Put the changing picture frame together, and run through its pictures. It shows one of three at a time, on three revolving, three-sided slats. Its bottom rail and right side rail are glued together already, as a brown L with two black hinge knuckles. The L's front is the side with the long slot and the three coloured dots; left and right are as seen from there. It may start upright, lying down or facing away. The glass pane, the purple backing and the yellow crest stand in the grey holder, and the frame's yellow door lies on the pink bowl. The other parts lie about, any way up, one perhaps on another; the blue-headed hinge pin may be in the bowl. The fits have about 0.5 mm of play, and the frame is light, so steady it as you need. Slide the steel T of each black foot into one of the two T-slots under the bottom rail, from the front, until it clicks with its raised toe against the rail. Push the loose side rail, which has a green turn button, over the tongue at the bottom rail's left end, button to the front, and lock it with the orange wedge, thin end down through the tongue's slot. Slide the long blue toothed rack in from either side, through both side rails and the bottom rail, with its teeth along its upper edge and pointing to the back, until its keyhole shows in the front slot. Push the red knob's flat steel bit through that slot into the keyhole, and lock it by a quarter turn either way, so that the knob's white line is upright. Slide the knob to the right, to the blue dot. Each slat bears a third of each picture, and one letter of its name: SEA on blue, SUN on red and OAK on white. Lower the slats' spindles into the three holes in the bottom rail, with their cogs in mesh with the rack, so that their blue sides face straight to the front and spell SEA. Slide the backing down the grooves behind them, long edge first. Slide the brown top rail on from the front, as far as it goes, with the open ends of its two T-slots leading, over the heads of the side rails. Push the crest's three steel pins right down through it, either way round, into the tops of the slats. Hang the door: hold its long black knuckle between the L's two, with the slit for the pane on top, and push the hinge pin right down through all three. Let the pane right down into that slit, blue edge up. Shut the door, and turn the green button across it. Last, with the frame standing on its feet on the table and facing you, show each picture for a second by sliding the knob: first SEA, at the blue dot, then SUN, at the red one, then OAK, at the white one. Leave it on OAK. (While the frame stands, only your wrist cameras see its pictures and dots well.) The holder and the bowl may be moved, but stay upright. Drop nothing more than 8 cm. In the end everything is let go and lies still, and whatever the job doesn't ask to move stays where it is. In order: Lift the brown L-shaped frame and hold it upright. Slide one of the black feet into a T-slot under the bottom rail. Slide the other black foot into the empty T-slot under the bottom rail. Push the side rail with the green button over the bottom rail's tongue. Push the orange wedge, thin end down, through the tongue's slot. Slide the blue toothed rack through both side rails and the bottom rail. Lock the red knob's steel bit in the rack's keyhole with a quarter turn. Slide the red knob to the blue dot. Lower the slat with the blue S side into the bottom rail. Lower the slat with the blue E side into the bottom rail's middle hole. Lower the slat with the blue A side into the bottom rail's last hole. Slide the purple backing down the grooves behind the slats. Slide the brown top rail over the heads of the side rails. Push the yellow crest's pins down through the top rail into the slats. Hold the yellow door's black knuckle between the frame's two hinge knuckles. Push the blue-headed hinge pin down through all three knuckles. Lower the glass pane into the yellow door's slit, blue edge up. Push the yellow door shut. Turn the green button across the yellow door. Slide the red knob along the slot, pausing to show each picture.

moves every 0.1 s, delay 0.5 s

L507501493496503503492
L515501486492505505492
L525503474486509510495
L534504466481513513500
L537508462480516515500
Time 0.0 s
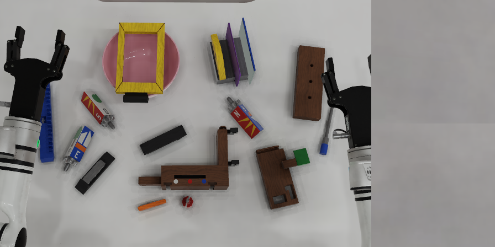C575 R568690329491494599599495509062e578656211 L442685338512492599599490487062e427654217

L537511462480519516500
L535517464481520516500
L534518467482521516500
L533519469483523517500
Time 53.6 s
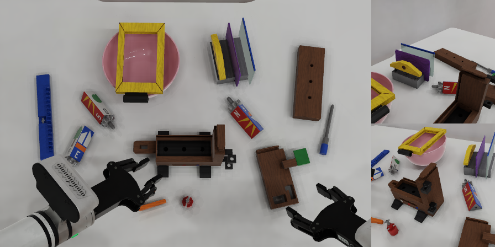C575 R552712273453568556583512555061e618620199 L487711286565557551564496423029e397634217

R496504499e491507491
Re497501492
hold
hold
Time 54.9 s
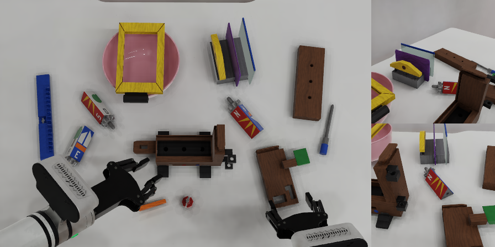C575 R548727276485571569598499522061e603642200 L487711286565557551564496423029e397634217

R498507508
R499505507
R499503505
R499504505
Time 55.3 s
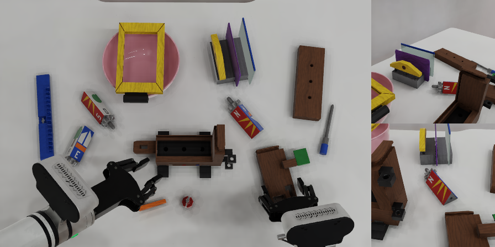C575 R546732283485571569598499522061e599645203 L487711286565557551564496423029e397634217

R498505505
R499505506
R499503505
R499501503
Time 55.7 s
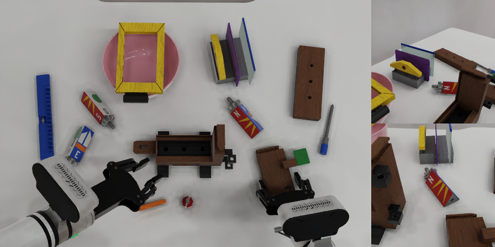C575 R545735286485571569598499522061e597647206 L487711286565557551564496423029e397634217

R499499502
R500499501500499501460
R500499501500499501460
R501499501500500500460e499501495
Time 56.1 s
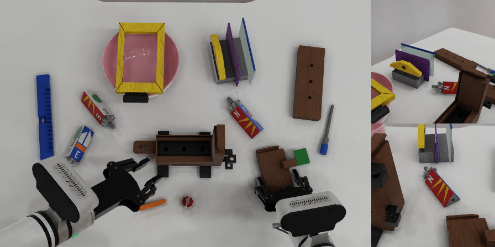C575 R545737287485571569598499522061e596648207 L487711286565557551564496423029e397634217

R500499501500500500460e498501495
R499500499500501501460
hold
hold
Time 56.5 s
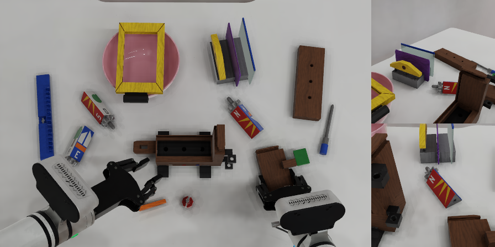C575 R544737288484571569597500522052e596648207 L487711286565557551564496423029e397634217

hold
hold
hold
hold
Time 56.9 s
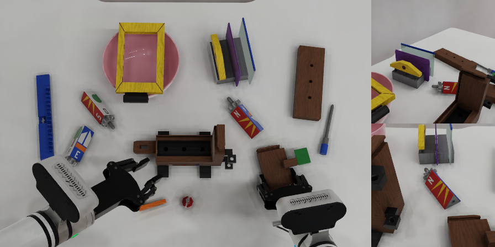C575 R544737288485571569598500522052e595648206 L487711286565557551564496423029e397634217

hold
R500490501 L503498500503505501533
R500480501500499500490 L506495500505509502533
R498469501504495498490 L510492501509516503522
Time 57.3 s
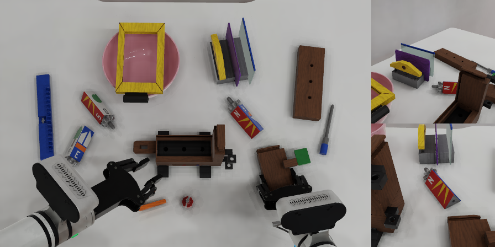C575 R544737288485571569598500522052e595648206 L487711286565557551564496423029e397634217

R497465500507491496490 L514489500512521505505
R496454500511486493490 L516487501514524506500
R496446501515482490490 L518487501515525506500
R491448498517478490490e519479480 L518487501515526506500
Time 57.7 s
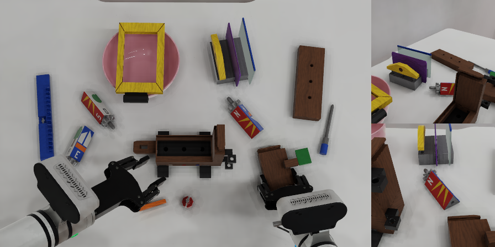C575 R545734288485571569598500522052e597647206 L488710286567556549560498420048e396634219

R488456495518477490490e515481477 L518487501515526506500
R484471492518478490490 L517486501515526506500e512491529
R479483489518477489490 L517486501514526506500
R477498486516477490490 L519486502515525505500
